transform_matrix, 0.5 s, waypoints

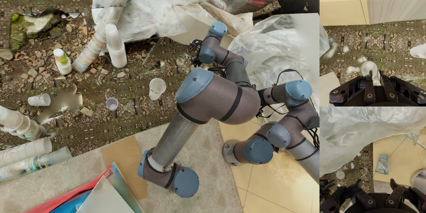R 249 -260 323, 17 5 -98, -98 6 -17, 88. L 571 -177 197, -5 -2 -100, 8 100 -2, 21. Camera 173 378 1125, 21 -24 -95, -33 -93 16
right matrix: -0.051 -0.983 0.174 0.249 -0.997 0.061 0.052 -0.260 -0.062 -0.171 -0.983 0.323; gripper: 0.088
left matrix: -0.996 0.077 -0.045 0.571 0.078 0.997 -0.021 -0.177 0.043 -0.024 -0.999 0.197; gripper: 0.021

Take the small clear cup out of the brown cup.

right matrix: -0.049 -0.983 0.175 0.230 -0.997 0.059 0.056 -0.273 -0.065 -0.172 -0.983 0.334; gripper: 0.087
left matrix: -0.990 0.142 0.005 0.572 0.142 0.990 0.003 -0.200 -0.004 0.004 -1.000 0.183; gripper: 0.022
